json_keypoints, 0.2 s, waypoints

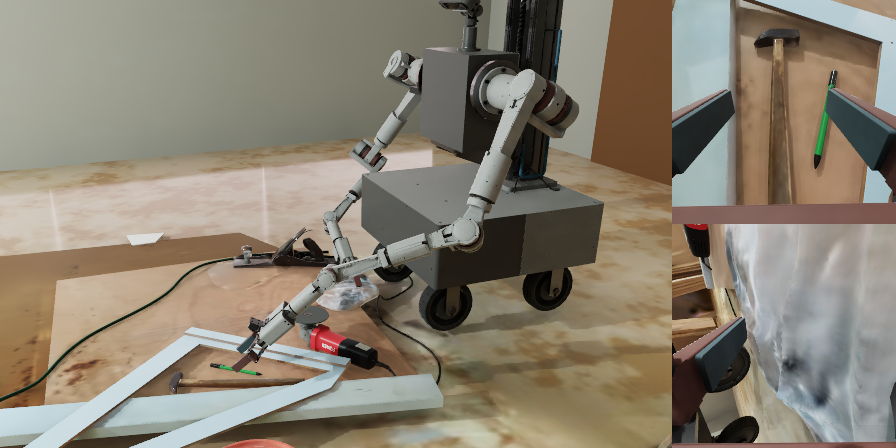R 319 -80 8, -1 84 -54, 0 -54 -84, 62. L 797 314 74, 68 -23 -70, -33 -94 -1, 77. Camera 1020 1682 937, -32 -88 -34, -94 34 0
{"right": {"points": [320.2, -180.2, 73.7, 319.4, -57.2, 42.7, 319.2, -101.8, -25.9]}, "left": {"points": [715.8, 341.7, 157.8, 781.1, 267.8, 73.9, 813.3, 359.4, 74.5]}}

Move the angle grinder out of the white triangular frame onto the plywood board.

{"right": {"points": [319.9, -165.1, 73.8, 319.1, -42.3, 42.6, 318.9, -86.9, -25.9]}, "left": {"points": [716.0, 341.7, 157.9, 781.1, 267.2, 74.1, 813.7, 359.9, 74.6]}}
